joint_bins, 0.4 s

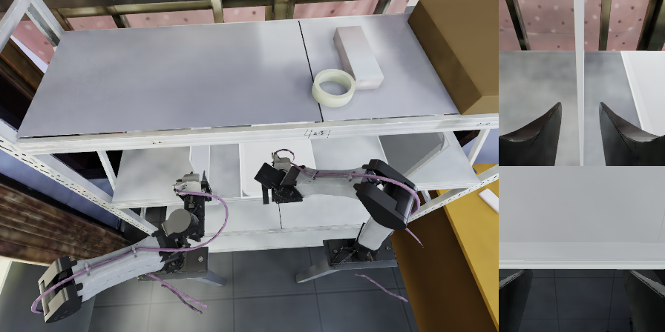R joints 56 101 56 -32 19 53, 202 -62 5, 39 0 -92, 1 -100 1, 86. L joints -62 35 6 37 -63 8, 228 207 192, 100 1 7, 1 -100 0, 36. Camera -120 50 884, 47 -1 -88, -5 -100 -2

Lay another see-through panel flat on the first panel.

124 87 98 130 123 128 254 128 128 128 128 129 128 0
